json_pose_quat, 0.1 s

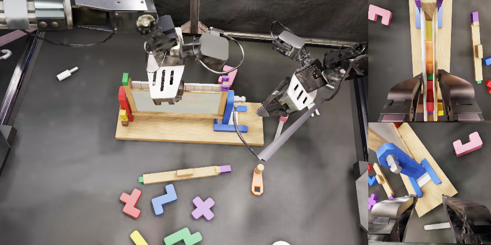R 183 -176 69, -7 63 -77, 81 -42 -42, 39. L 165 16 133, 0 -16 -99, -100 -5 1, 19. Camera -168 -42 699, 42 5 -90, 11 -99 -1
{"right": {"position": [0.183, -0.176, 0.069], "rotation": [0.313, -0.834, -0.437, -0.121], "gripper": 0.039}, "left": {"position": [0.165, 0.016, 0.133], "rotation": [0.059, 0.721, -0.688, 0.055], "gripper": 0.019}}

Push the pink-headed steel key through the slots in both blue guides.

{"right": {"position": [0.193, -0.182, 0.071], "rotation": [0.283, -0.871, -0.395, -0.072], "gripper": 0.038}, "left": {"position": [0.164, 0.020, 0.122], "rotation": [0.053, 0.724, -0.687, 0.043], "gripper": 0.000}}
